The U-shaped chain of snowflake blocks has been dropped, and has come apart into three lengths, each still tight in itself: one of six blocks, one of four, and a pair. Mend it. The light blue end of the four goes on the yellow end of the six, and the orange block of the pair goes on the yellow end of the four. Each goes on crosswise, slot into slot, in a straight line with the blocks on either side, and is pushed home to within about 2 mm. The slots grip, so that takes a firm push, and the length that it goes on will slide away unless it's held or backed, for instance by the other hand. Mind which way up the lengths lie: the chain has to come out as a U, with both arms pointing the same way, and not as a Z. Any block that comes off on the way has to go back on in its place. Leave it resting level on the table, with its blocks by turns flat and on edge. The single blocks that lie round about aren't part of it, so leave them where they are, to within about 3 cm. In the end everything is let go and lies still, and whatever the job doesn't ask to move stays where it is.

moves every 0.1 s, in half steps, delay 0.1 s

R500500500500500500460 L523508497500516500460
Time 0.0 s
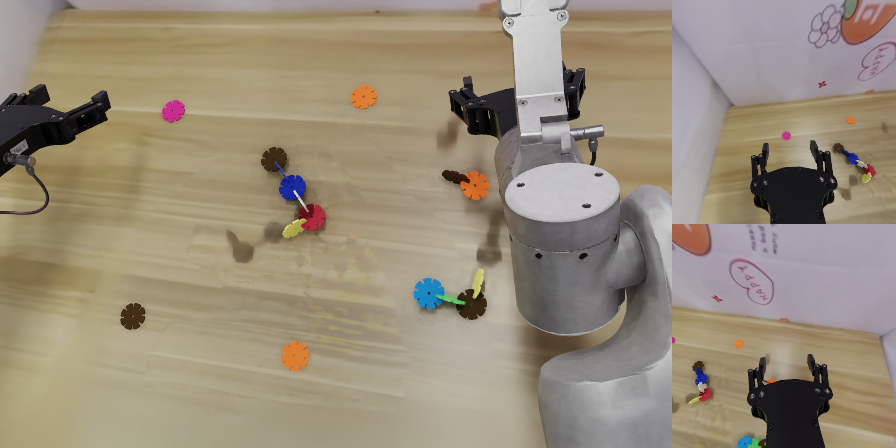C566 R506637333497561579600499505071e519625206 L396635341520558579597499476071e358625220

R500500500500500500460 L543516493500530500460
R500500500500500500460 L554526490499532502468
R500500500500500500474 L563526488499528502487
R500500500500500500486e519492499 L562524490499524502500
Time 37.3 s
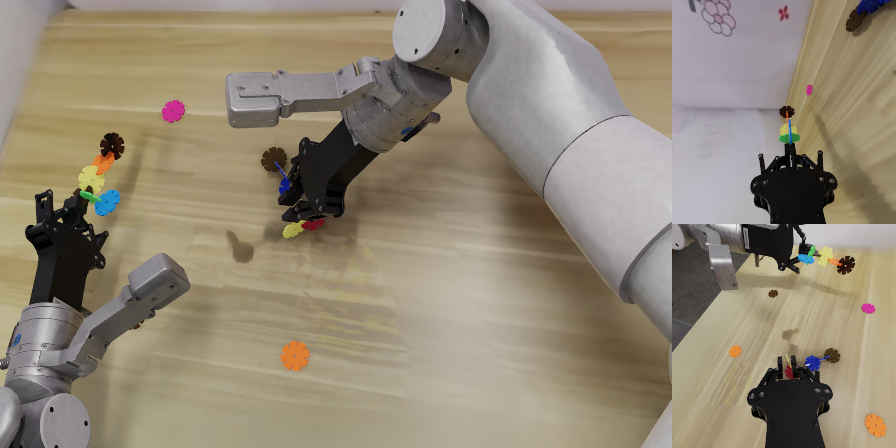C566 R447662316429566474472509596014e532596266 L388652320486525596519596478001e365616187

R504508505510484490500 L495502501501496514500
R503514502510484490500 L492502502501496514500
R502514501511482488500e487472527 L494504503501496514500
R500512500508486491500e489468526 L495502501502496513500
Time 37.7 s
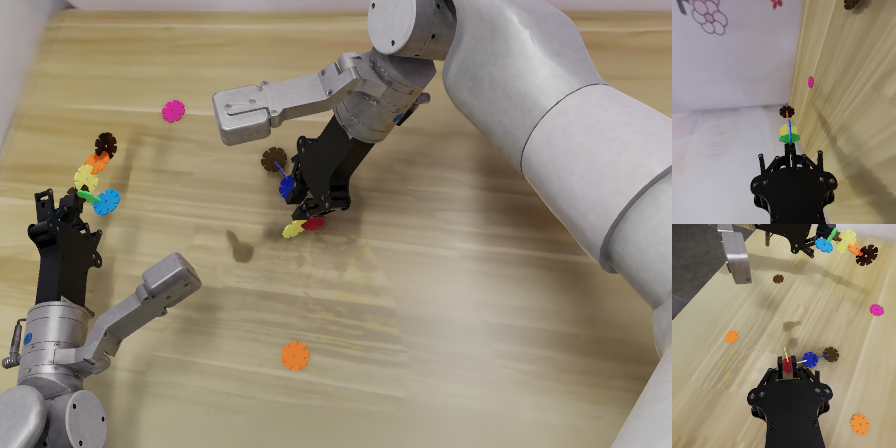C566 R448665316438573471462504592014e529592270 L386653321480522596508598480001e365618189

R501508503513480486500 L495502501502496520500
R500510500517472482500 L492502502503494527500
R495504497511480488500 L496504502500496516500
R494500499505494496500
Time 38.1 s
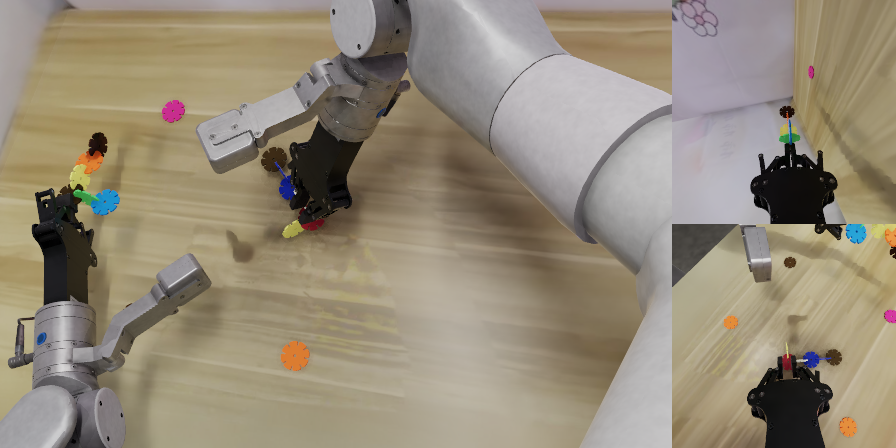C566 R448667316449581470449500586014e527588275 L384653321474517595494598481001e366619191

hold
Re500490504
Re500490504
hold
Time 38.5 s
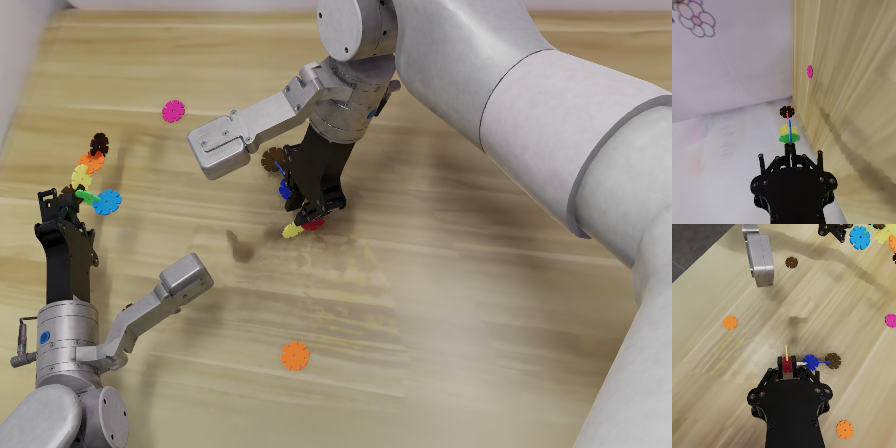C566 R447668316451582471448500586014e526587275 L385653321473517595494598481001e366620192

hold
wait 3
R492510498
R484522495
R483530490 L502500501502500501500
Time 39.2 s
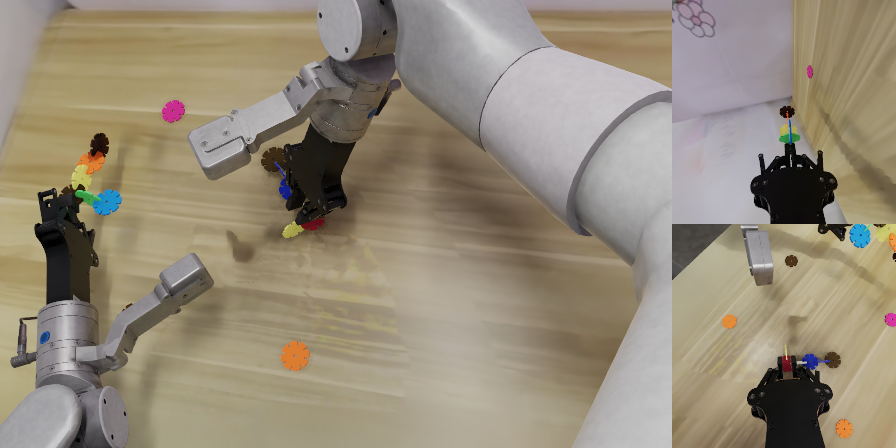C566 R447668317451582471449499586014e525586276 L385653321473517595494598481001e366620192

R482530487
R487524490e487494511 L501502503
R491516492e489488512 L501500503501500503500
R498508499 L501500503
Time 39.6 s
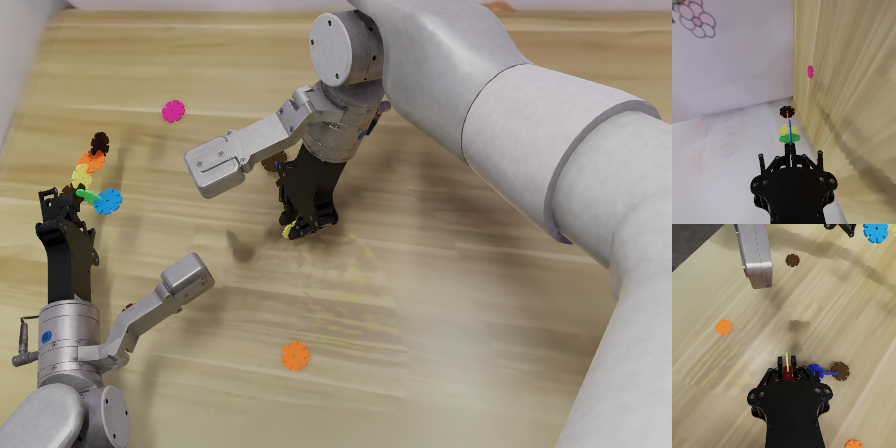C566 R444674314450582470449500586014e523587276 L385653321473516595493598482001e366620192

R496504500 L501502503
R496504500500500500485 L501502503502498501500
R498502499500500500485
R498502499500500500493e495488509 L503500502501500503500
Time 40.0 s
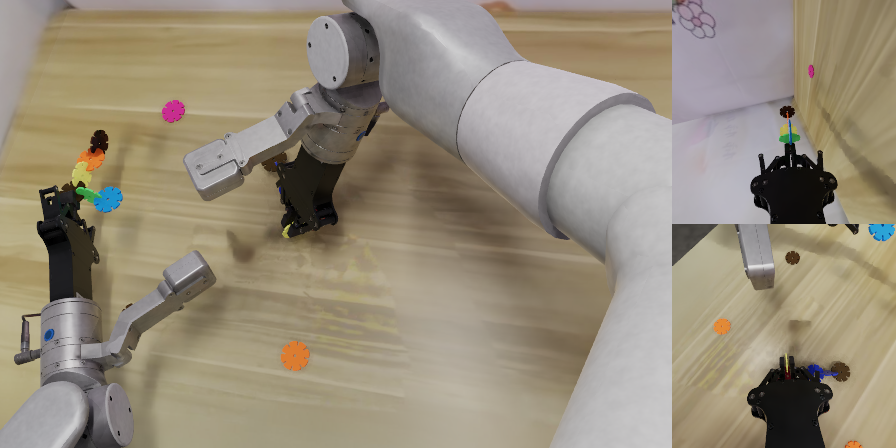C566 R444674315451582471448500586004e522586277 L385653322472515595492598482001e367620193

Re495486509
R502496501 L502502501
R500490500 L501502503
R498478499
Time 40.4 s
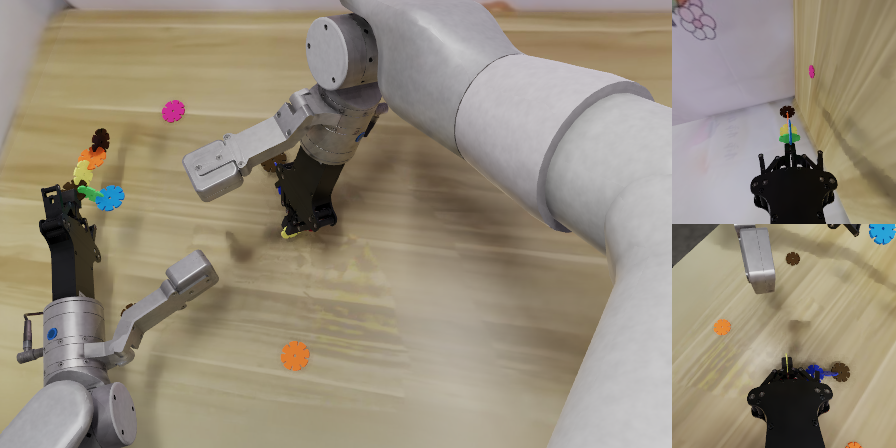C566 R443674314451582471448499586001e523584278 L385653322472514595491598483001e367621193

R502468501 L502502501501500503500
R493460508496514502499 L502502501
R486458515492530502499e523478497 L503500502
R471460527492534502499e508484502 L501500503
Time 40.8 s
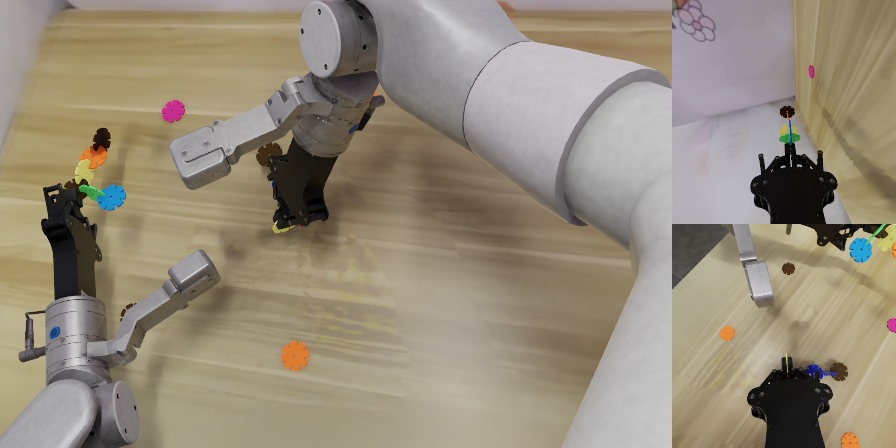C566 R442668315448581472455501589001e525582278 L385653323472514595489598483001e367621194

R458464536495530501499 L502502501502500501500
R461472528496520502499
R451478520495520504499 L502502501
R441478526494528503499 L502500501499500502500
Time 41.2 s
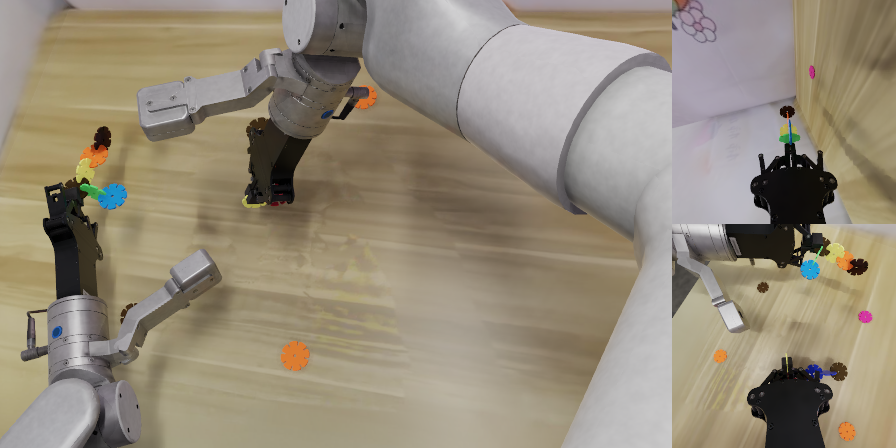C566 R435661320442579480473505596001e525581279 L386653323472513595489598484001e367621194

R449484516494522503499 L502500501
R444486505494520503499
R436486502492526502499 L502500501502500501500
R442486496494520503499 Le513502498
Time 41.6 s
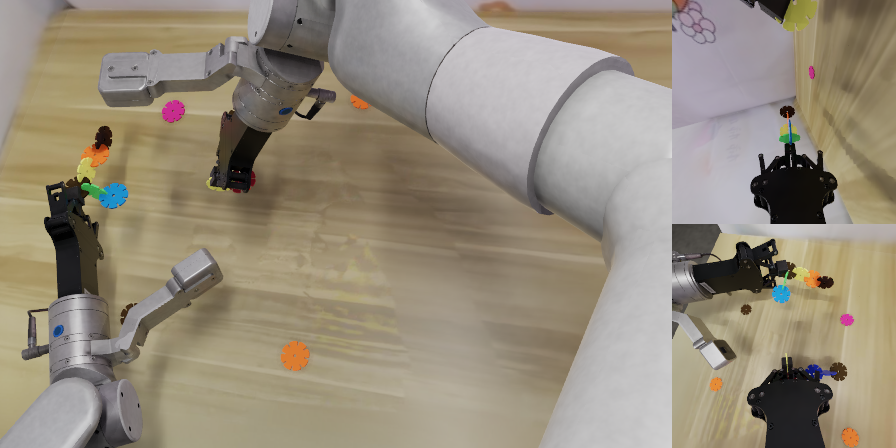C566 R425658324438578488492509599001e521582279 L386653323472513595488598483001e368621194

R452490486496516502499
R459492483496518502499 L498502499
R459490479495516504499 L500502500
R468494484495512501499 L500502500501498503500
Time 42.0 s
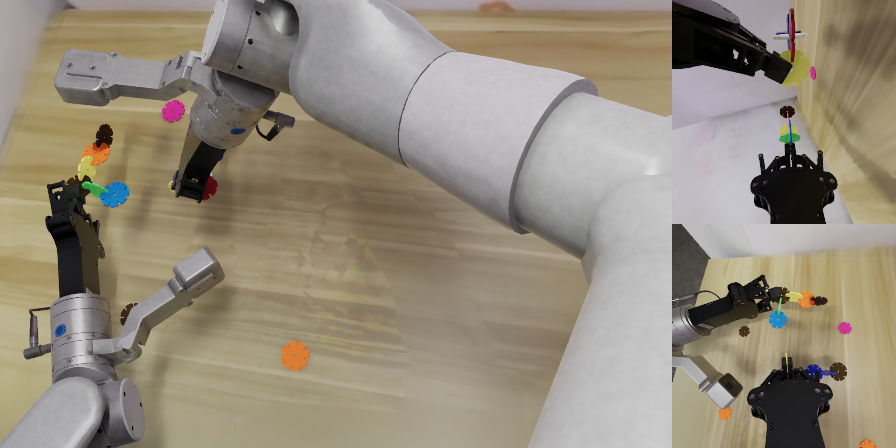C566 R416656323436576494506512599001e520585279 L386653323472512595487598484001e369621194

R476496486496508502499
R478494490496510502499
R482496492496512502499
R482498492496512502499
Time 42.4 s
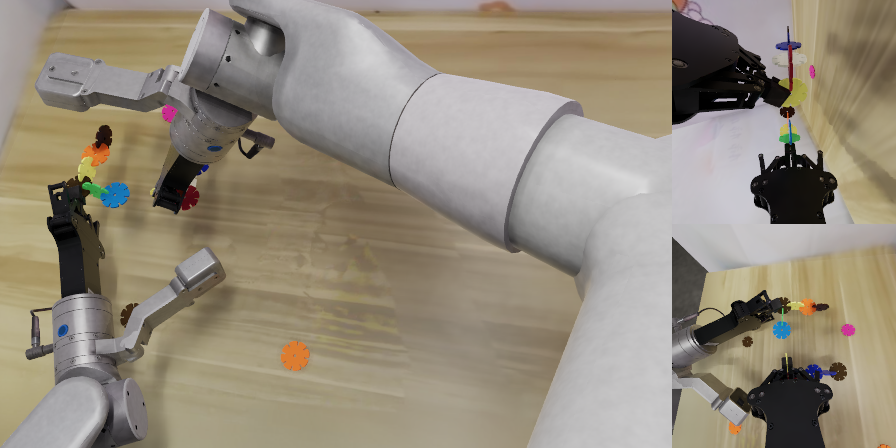C566 R411655321435576498514515598001e519589277 L386653323471511595486598484001e369622194

R483498490496512502499
R483498490496510502499 L503500499
R484496491496510502499
R490498494497506501499
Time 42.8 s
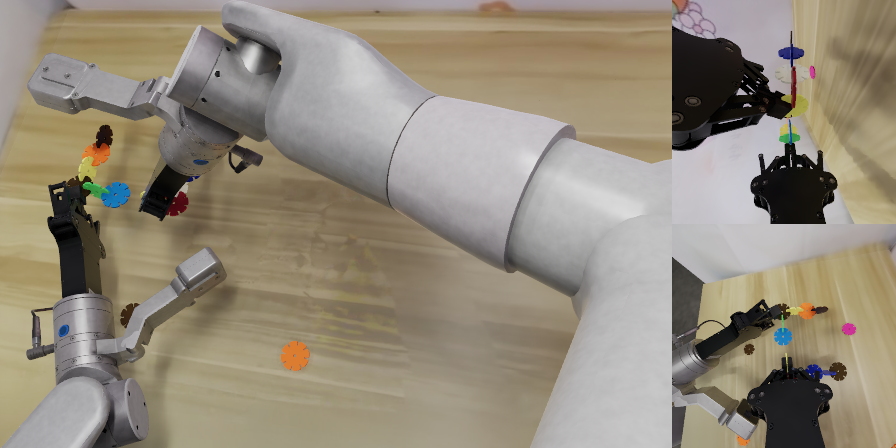C566 R409655320434575502522517596001e519592276 L386653323471511595486598484001e370622194

R494498494
R497498498
R497498498
R496498500
R496498500
hold
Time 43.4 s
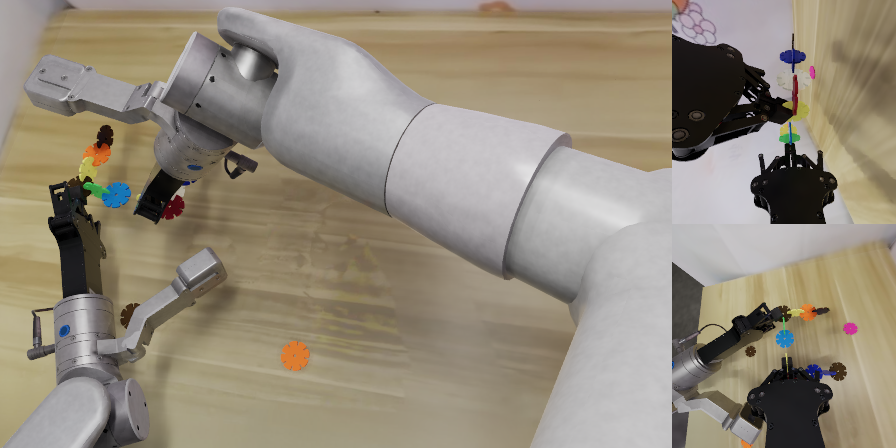C566 R408655319434575502523517596001e519593275 L386653323471511595486598484001e370622194

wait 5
R497498501
R492496502
R489496503
R488496505
R491498504
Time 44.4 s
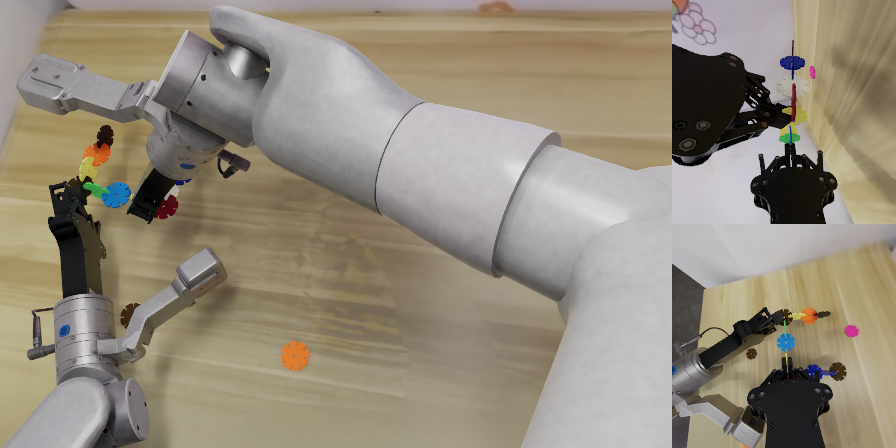C566 R406655319434575502523518596001e517593276 L386653323471511595486598484001e370622194

R492498502
R495498504
R496498502
R496498502
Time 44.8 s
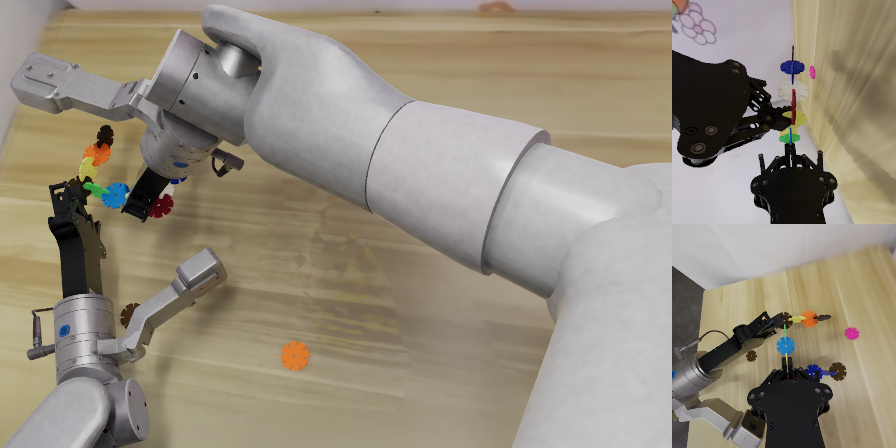C566 R405655320434575502523518596001e516593276 L386653323471511595486598484001e370622194

R495498501
R496498502
R498498503
R499496502
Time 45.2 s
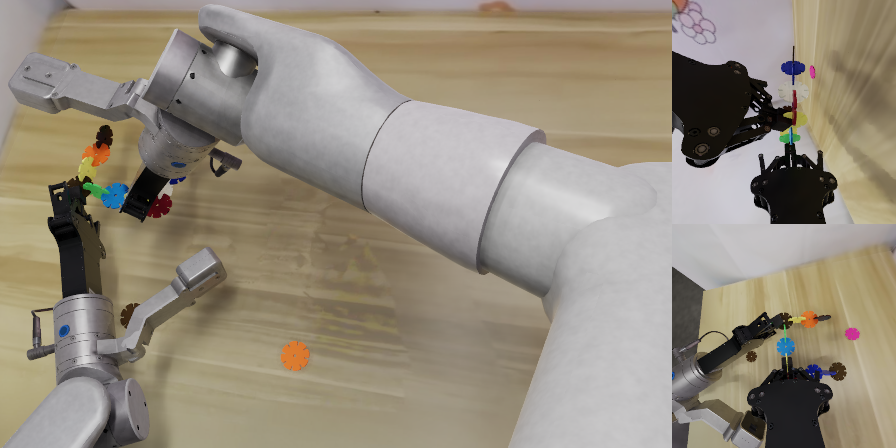C566 R404655320434575502523518596001e515593276 L386653323471511595486598484001e370622194

R497496501
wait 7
R505500499
R511500497
R513502498
R510504499
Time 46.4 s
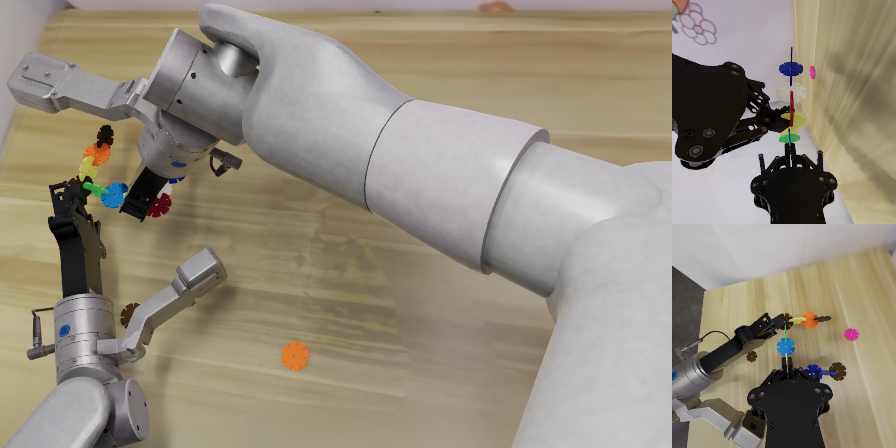C566 R405654320433575502523518596001e516593276 L387653323472511595486598484001e370622194

R507504500 L496500500
R504504500
R503502502
R503502502
R506504501
R506504501
R504504500
R504504500
R506504501
R506504501
R506504501
R504504500
R504504500
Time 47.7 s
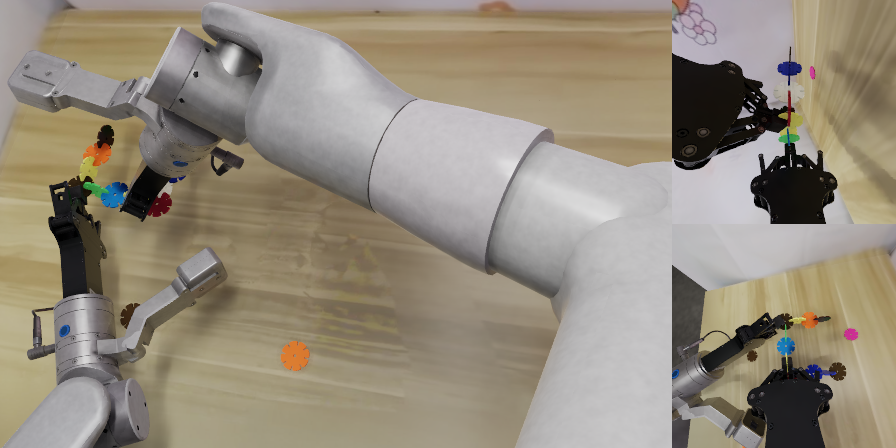C566 R405654320433574502523518596001e516593276 L386653323471511595486598484001e370622194

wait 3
R497500501
R495498501
R493498500
R493498500
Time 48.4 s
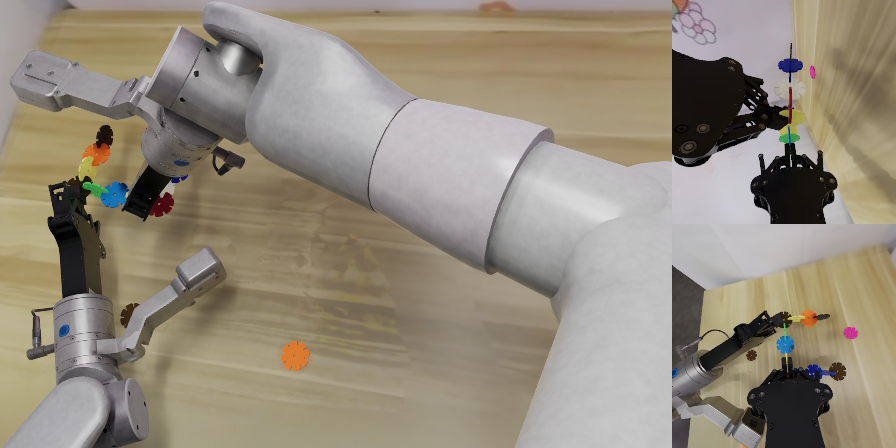C566 R405654320434575502523518596001e516593276 L386653323471511595486598484001e370622194

R495498501
R494498503
R494498503
R495498501
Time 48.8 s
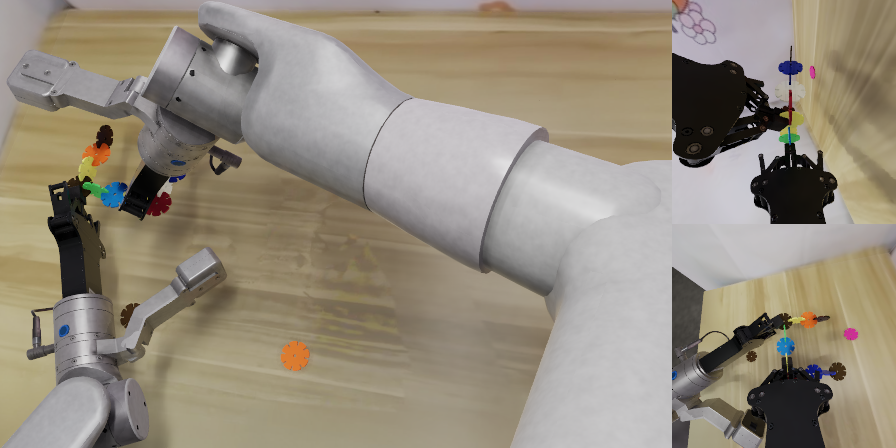C566 R404654320434575502523518596001e516593277 L386653323471511595486598484001e370622194

R497498501
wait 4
R494498499
R490498501
R489498503
R489496503
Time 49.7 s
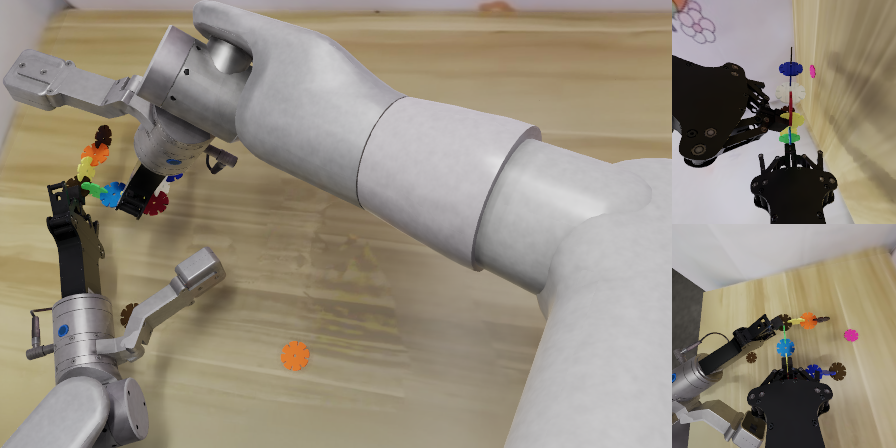C566 R403654321434575502524518596001e515593277 L386653323471511595486598484001e370622194

R491496499
R494496499
R497496498
R499496497
R499496497
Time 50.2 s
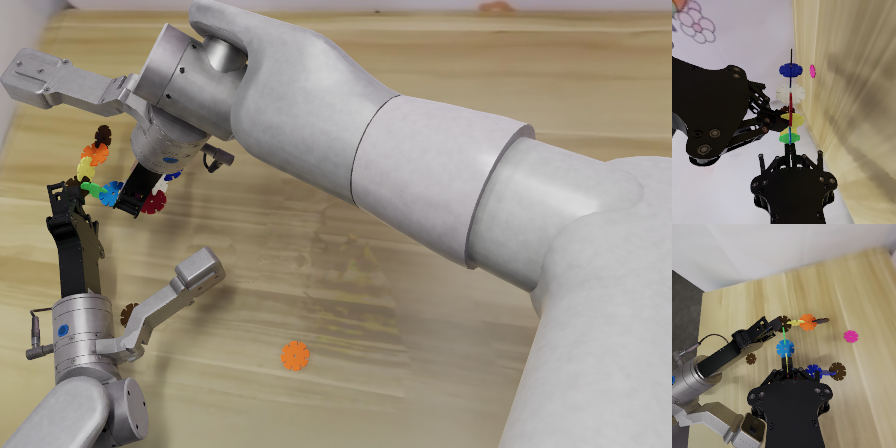C566 R403654321434575502524518596001e514593277 L386653323471511595486598484001e370622194

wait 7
R495500501
R492500502
R493500500
R494498499
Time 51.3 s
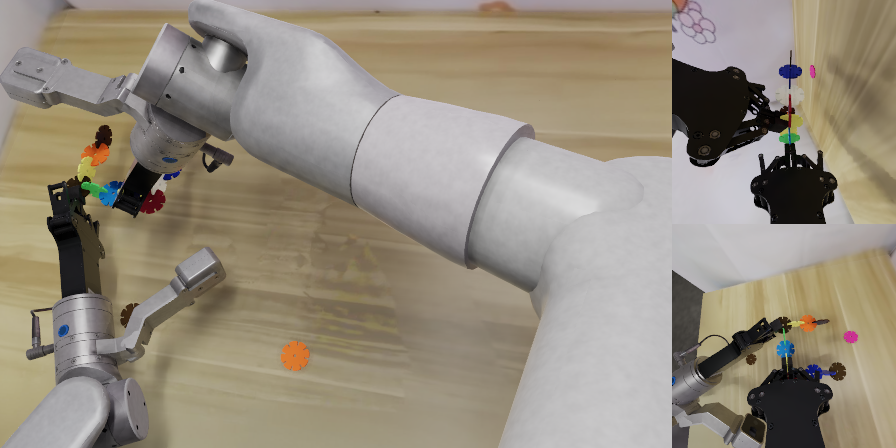C566 R403654321434575502524518596001e514593277 L386653323471511595486598484001e370622194

R497498498
R499498497
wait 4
L500500500500500500515
L501500498500500500515
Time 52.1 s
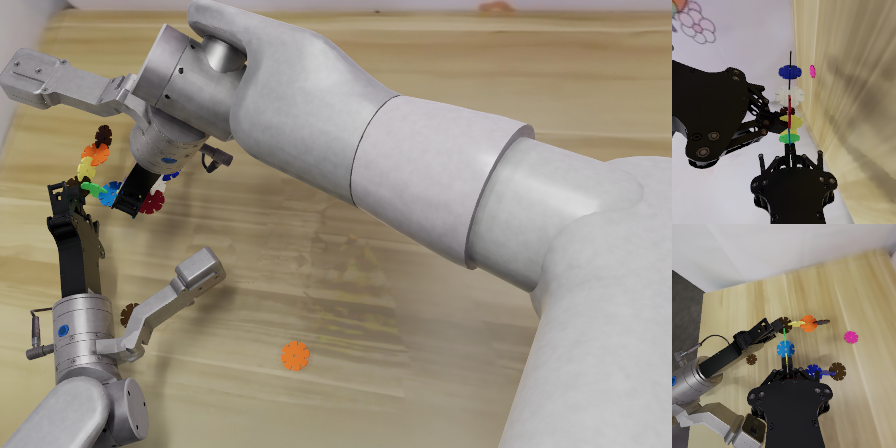C566 R402654321434575502523518596001e514593277 L386653323471511595486598484002e370622194

L499500497500500500512
R503504499 L494498499
R502504501 L495496493
L496496486
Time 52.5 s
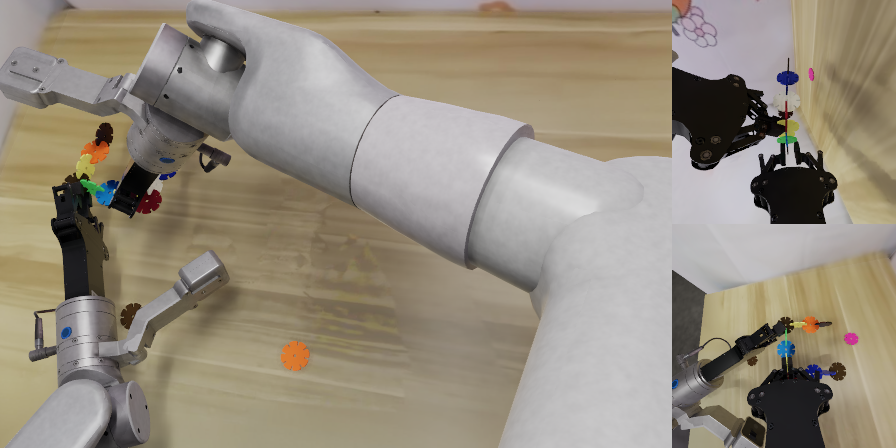C566 R402653321433574502523518596001e514593277 L387653323472512595487598484014e370621193

R502504501 L501496475
R504504500 L502494469
R506522497506494494499 L499494467
R510538494513486489499 L495494469
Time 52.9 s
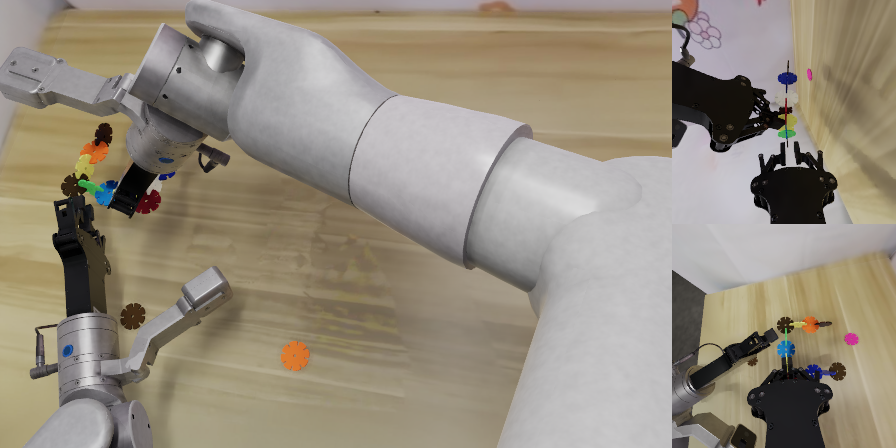C566 R402654321434575502522517596001e513593277 L389653318472512595487598484014e369620190

R512554491514484487499 L480496470
R511556493510486490499 L469496473
R509552492508490491499 L466496478
R506544497510490490499 L470496485
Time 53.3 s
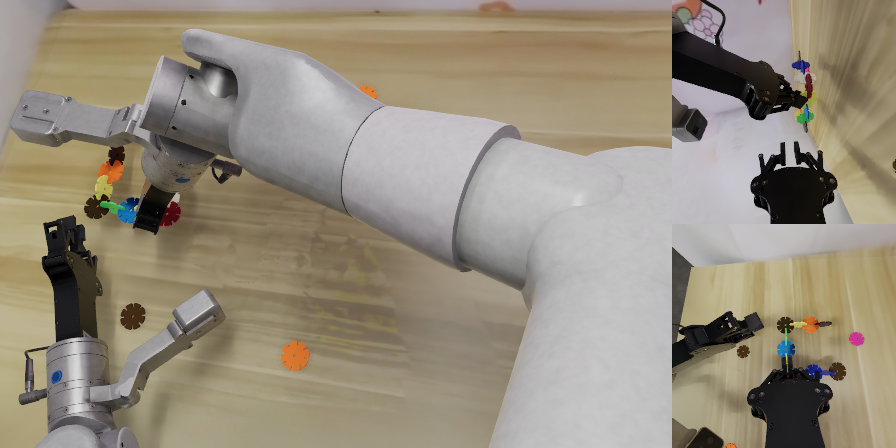C566 R404663319439579503514507599001e512592278 L387652312472512595487598484014e368616186

R504536498511488493499 L471496490
R504530498508490493499 L474496494
R504518500506494494499 L481496496e503494490
R502514501 L487496499e506498494
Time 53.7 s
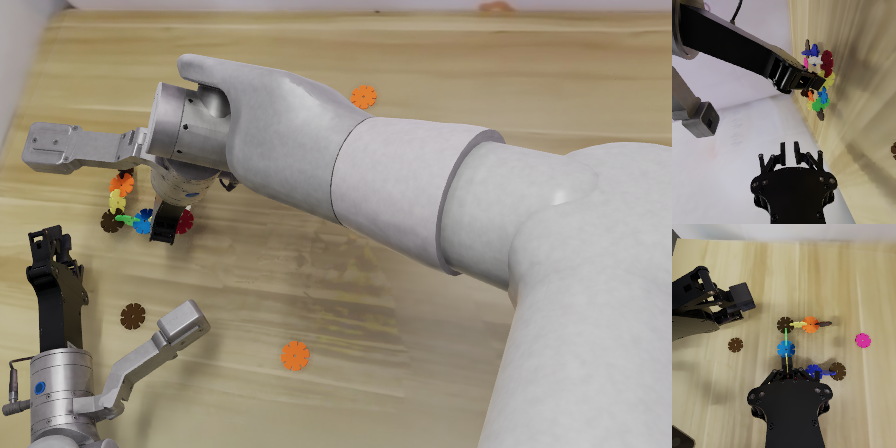C566 R404669318442581504507501600001e510592279 L383652310473512595487598484014e366614183

R502516501 L488496500
R503518499 L490496501
R504514498 L490498501
R503514499 L490498501
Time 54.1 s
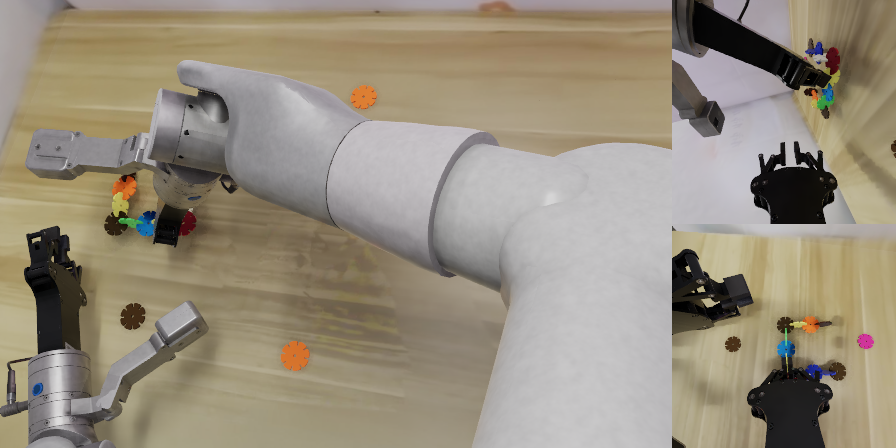C566 R404671319443582504506500600001e509592279 L383652310472512595487598484014e366614183

R503516502 L493498500
R503516499 L495498501
R503512499 L495498501
R503508499 L493498500
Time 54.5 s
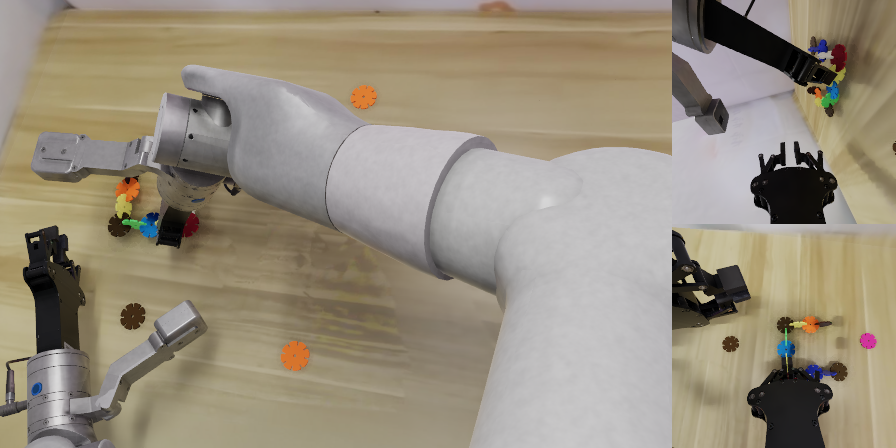C566 R404673319443582504506500600001e508593278 L383652310472512595487598484014e366614183

R503506499 L493498500
R504506498 L495498501
R503504499 L495498501
R504504500 L495498501
R504504500 L495498501
R503504499 L495498501
R503504499 L496498500
R504504500
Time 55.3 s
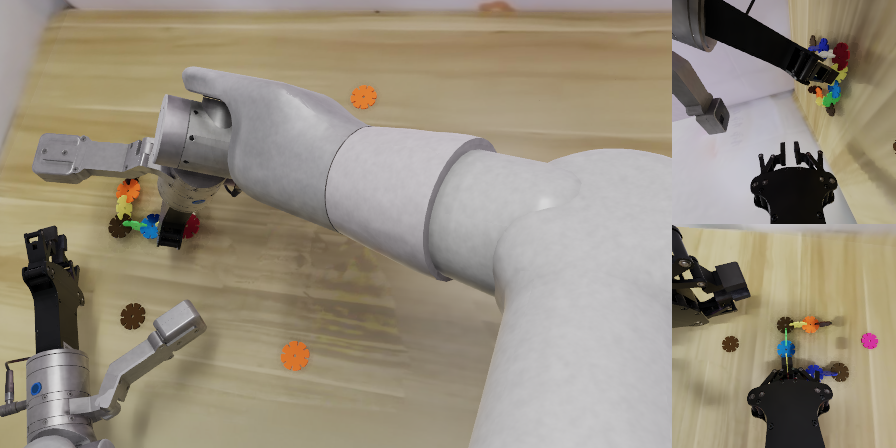C566 R404674319443582504506500600001e508593278 L382652310472512595487598484014e366614183

R504504500
R504504500
R503504499
R503504499
R503504499
R503504499
R503504499
R502504501
R502504501500500500514
R502502501500500500514
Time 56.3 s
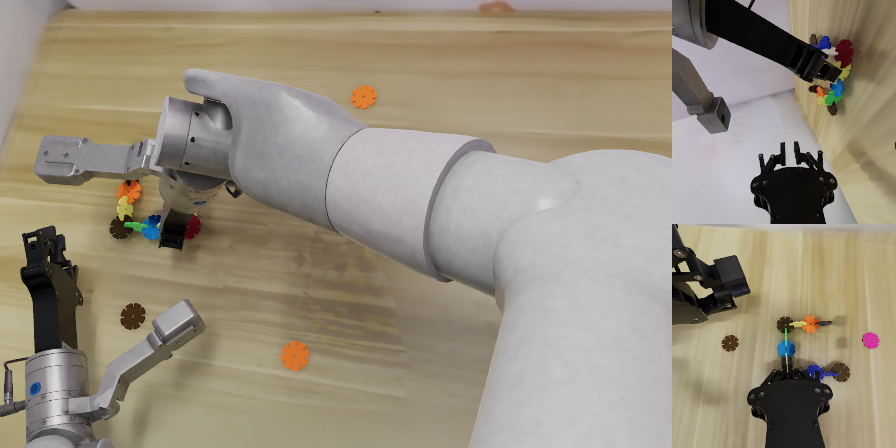C566 R404674319443582504506500600002e508593278 L382651310472511595486598484014e366614183

R503500499498500499511
R503498499
R506492501
R509486501
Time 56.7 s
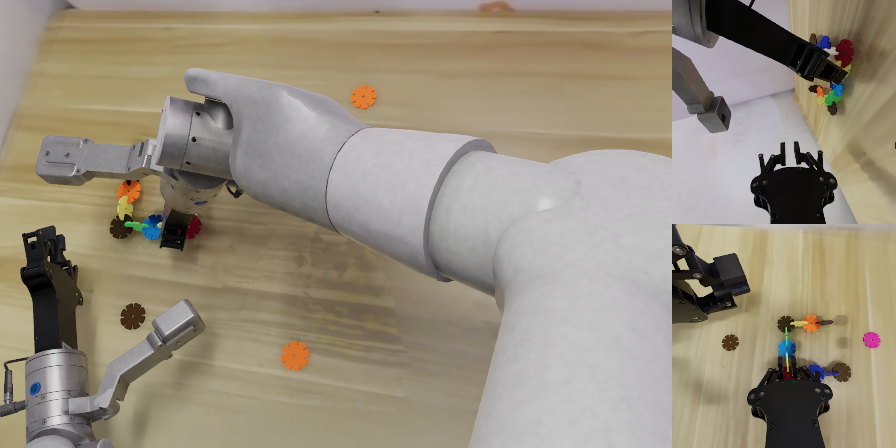C566 R404674318443582503506500600013e508593278 L382651310472511595486598484014e366614183

R516478500
R521470503
R528452504
R533440503
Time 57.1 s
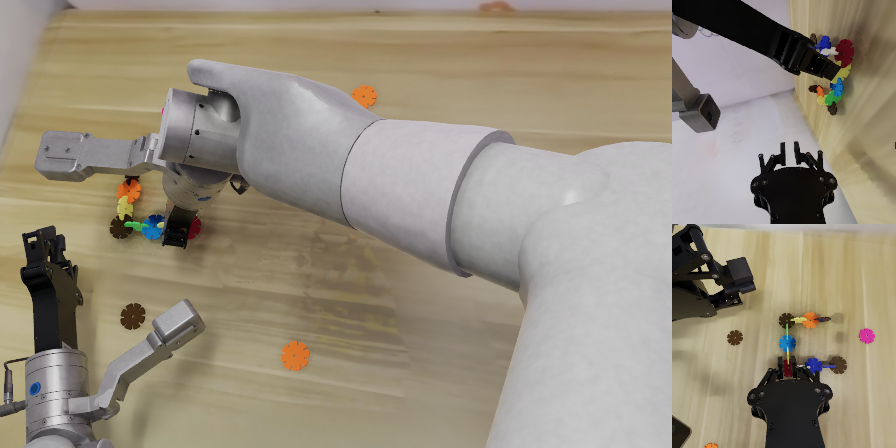C566 R408670318443582503506500600013e512591278 L382651310472511595486598484014e366614183

R532434505
R529436505
R516458505
R507482504
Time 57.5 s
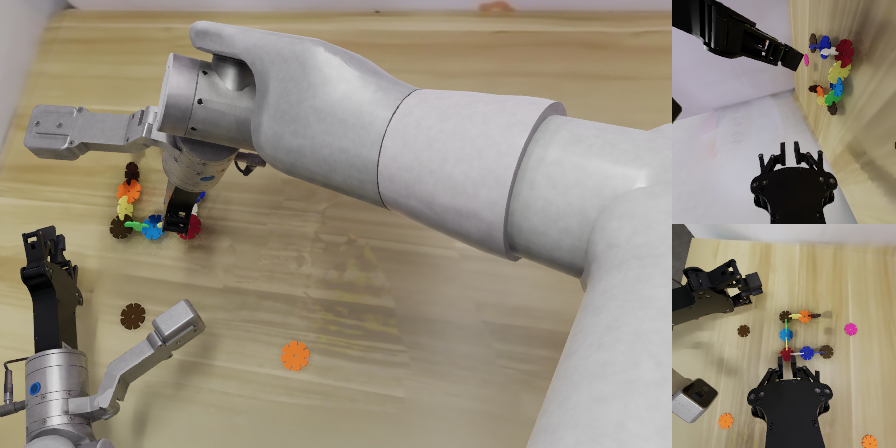C566 R413659318443582503506500600013e519587278 L382651310472511595486598484014e366614183

hold
hold
hold
hold
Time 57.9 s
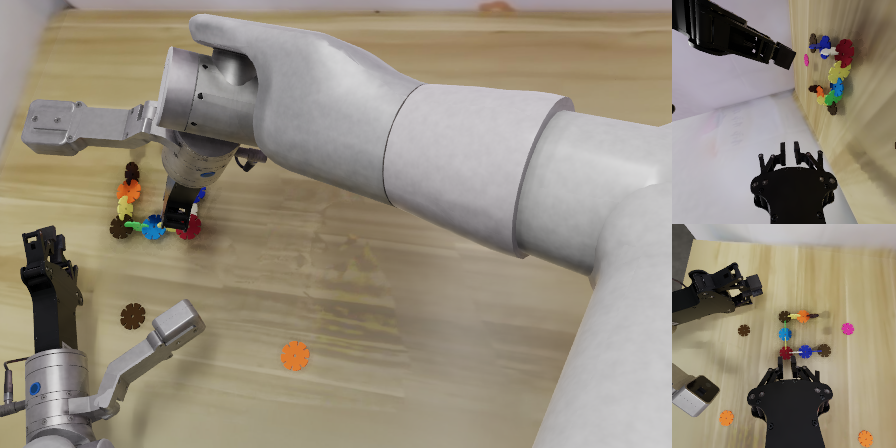C566 R414658318443582503506500600013e520586278 L382651310472511595486598484014e366614183

hold
hold
hold
hold
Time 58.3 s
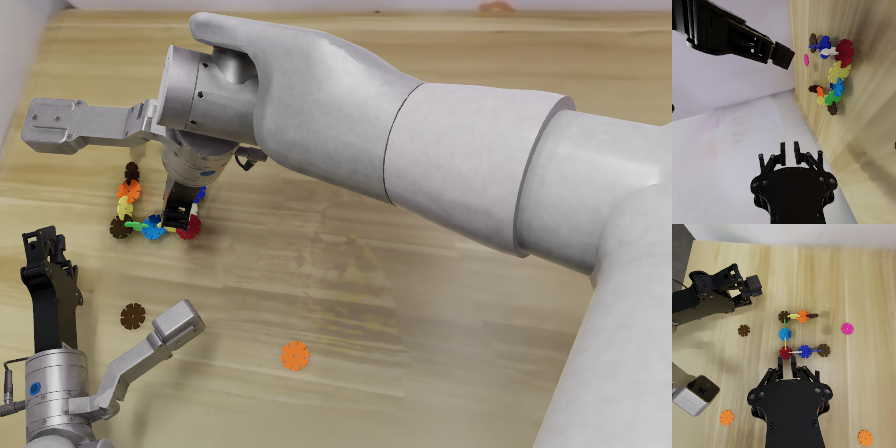C566 R414658318443582503506500600013e520586278 L382651310472511595486598484014e366614183

hold
hold
hold
hold
